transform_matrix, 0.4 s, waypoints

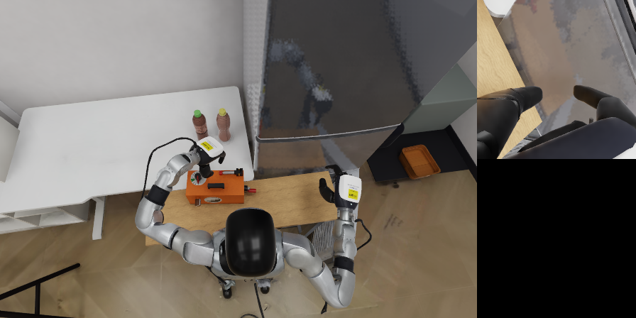R 283 -313 221, 77 38 -51, 63 -35 69, 39, tips -19 97 189, -20 149 198, -18 101 111, -37 101 107, -57 105 101. L 334 109 207, -12 -18 -98, 80 -60 1, 45, tips 10 92 193, 11 153 198, 12 102 112, 31 108 109, 50 113 101. Camera -112 24 1120, 46 -1 -89, -3 -100 -1
right matrix: -0.086 0.632 0.770 0.283 0.858 -0.347 0.380 -0.313 0.507 0.693 -0.513 0.221; gripper: 0.039; thumb: -0.019 0.097 0.189; index: -0.020 0.149 0.198; middle: -0.018 0.101 0.111; ring: -0.037 0.101 0.107; little: -0.057 0.105 0.101
left matrix: 0.585 0.802 -0.119 0.334 0.781 -0.597 -0.182 0.109 -0.217 0.014 -0.976 0.207; gripper: 0.045; thumb: 0.010 0.092 0.193; index: 0.011 0.153 0.198; middle: 0.012 0.102 0.112; ring: 0.031 0.108 0.109; little: 0.050 0.113 0.101

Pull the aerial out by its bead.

right gripper: 0.046; thumb: -0.019 0.098 0.189; ring: -0.038 0.101 0.107
left matrix: 0.351 0.916 -0.195 0.353 0.779 -0.401 -0.481 0.095 -0.519 0.017 -0.855 0.167; gripper: 0.053; index: 0.011 0.152 0.198
